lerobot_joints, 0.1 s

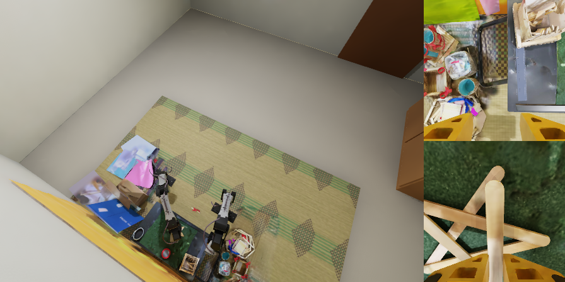R joints 50 137 120 -71 6 19, 317 43 44, 11 -4 -99, 51 -86 9, 7. L joints 14 78 99 -83 5 11, 278 361 309, 48 3 -88, 2 -100 -2, 32. Camera 327 378 1814, -42 -24 -87, -49 87 0
{"right_j1.pos": 49.8, "right_j2.pos": 137.0, "right_j3.pos": 120.1, "right_j4.pos": -71.0, "right_j5.pos": 6.5, "right_j6.pos": 19.2, "right_grip.pos": 8, "left_j1.pos": 13.6, "left_j2.pos": 77.5, "left_j3.pos": 98.6, "left_j4.pos": -83.3, "left_j5.pos": 5.5, "left_j6.pos": 11.5, "left_grip.pos": 34}

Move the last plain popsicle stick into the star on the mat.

{"right_j1.pos": 50.0, "right_j2.pos": 137.1, "right_j3.pos": 119.2, "right_j4.pos": -69.9, "right_j5.pos": 6.8, "right_j6.pos": 19.6, "right_grip.pos": 0, "left_j1.pos": 13.6, "left_j2.pos": 77.5, "left_j3.pos": 98.6, "left_j4.pos": -83.3, "left_j5.pos": 5.5, "left_j6.pos": 11.5, "left_grip.pos": 34}
